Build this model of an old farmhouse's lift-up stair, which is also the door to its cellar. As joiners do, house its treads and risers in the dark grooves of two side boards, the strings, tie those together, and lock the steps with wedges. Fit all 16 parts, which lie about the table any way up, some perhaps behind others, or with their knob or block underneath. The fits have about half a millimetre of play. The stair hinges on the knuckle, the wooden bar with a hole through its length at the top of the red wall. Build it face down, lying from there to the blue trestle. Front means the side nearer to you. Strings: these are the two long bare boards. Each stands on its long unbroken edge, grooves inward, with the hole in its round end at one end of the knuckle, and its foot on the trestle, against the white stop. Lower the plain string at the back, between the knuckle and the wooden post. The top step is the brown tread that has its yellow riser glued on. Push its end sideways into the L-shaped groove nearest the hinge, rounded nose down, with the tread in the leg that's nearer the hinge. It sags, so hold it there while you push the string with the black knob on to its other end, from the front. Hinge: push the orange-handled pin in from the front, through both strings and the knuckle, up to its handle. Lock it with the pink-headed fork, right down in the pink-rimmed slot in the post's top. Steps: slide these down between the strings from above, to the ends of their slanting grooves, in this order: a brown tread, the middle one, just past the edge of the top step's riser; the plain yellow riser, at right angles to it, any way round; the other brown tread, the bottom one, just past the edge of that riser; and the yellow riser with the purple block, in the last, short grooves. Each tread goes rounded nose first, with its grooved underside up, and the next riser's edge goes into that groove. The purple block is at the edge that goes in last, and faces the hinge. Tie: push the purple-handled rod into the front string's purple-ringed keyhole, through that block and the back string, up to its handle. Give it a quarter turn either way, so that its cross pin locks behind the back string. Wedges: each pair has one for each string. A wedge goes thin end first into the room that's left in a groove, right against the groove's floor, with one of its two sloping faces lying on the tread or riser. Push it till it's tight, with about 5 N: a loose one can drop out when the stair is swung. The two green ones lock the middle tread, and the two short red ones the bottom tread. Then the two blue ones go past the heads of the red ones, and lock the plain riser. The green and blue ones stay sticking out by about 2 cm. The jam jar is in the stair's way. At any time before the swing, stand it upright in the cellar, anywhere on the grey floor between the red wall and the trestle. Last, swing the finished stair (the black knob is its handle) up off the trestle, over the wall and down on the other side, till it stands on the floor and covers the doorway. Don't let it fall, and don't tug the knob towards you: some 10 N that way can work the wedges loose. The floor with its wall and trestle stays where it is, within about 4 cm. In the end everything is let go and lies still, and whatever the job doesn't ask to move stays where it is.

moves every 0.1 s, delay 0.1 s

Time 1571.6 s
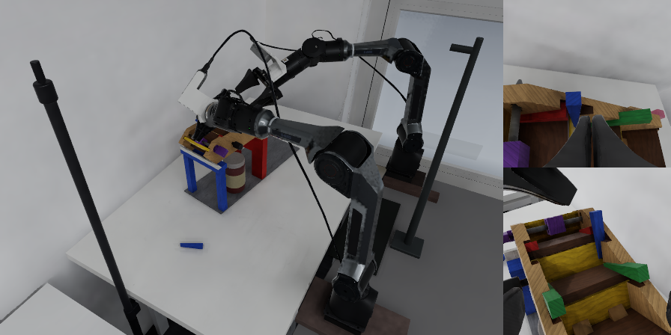C539 R496624471418546465457491590088 L473627454468549581552438558000

L490507506497502490500
L487511506497500490500
L490509504498499493500
L492507503499499494500
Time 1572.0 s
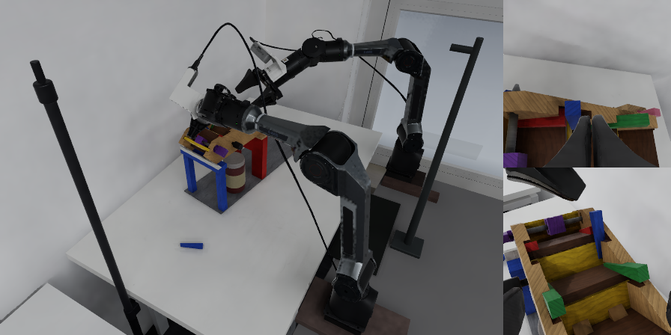C539 R496624471418546465457491590088 L470628455474555580548435560000

L492505503499499496500
L492505503499498496500
L491505503499498496500
L492505503499498496500
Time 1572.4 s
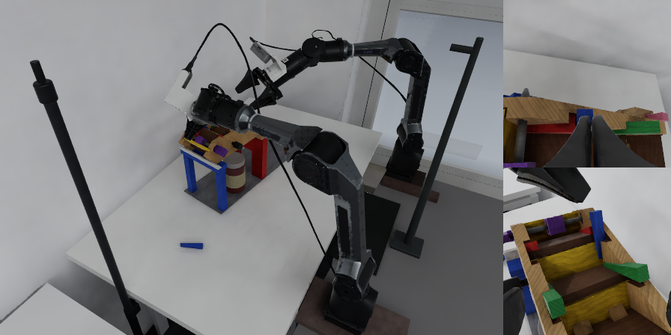C539 R496624471418546465457491590088 L468630455475557578545435561000

L493504502499498496500
L495503501500498497500
L497501501
L498500501
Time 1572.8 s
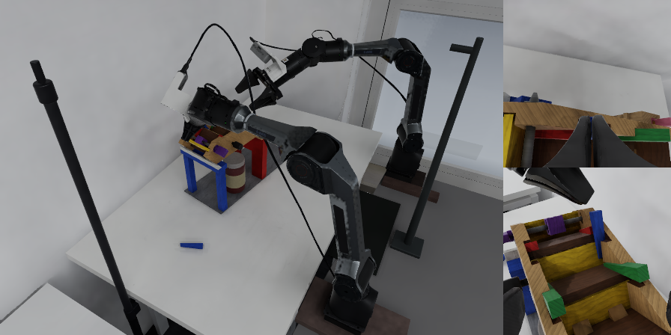C539 R496624471418546465457491590088 L466631456476559577542435563000

L499499502
L499499502
L499499501
L499499502
L499499502
L499499502
L499499502
L499499502
L499499502
L499499501
hold
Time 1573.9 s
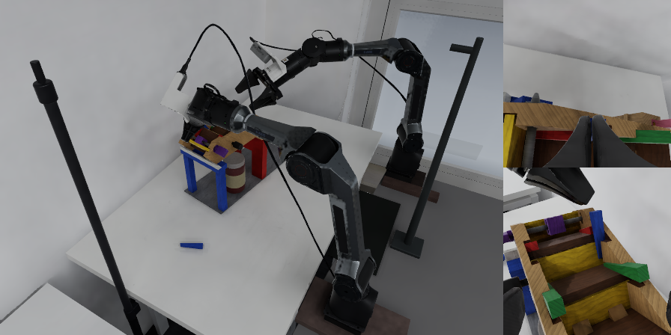C539 R496624471418546465457491590088 L466631456476559577542435563000

hold
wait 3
L500498502502499499500
L500497504503499498500
L500498503503499499500
